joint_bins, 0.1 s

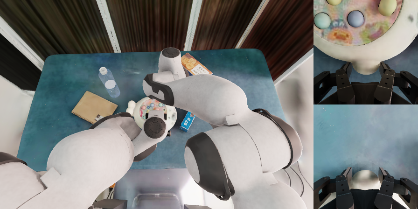R joints 14 42 5 -96 0 135 -6, 625 -21 37, -7 5 -100, -36 -93 -2, 50. L joints -46 17 15 -148 18 172 -96, 407 10 39, 18 2 -98, 4 -100 -1, 52. Camera 199 -22 869, 41 4 -91, 7 -100 -2

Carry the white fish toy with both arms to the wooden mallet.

128 129 128 128 128 129 129 150 128 130 128 128 128 130 128 136
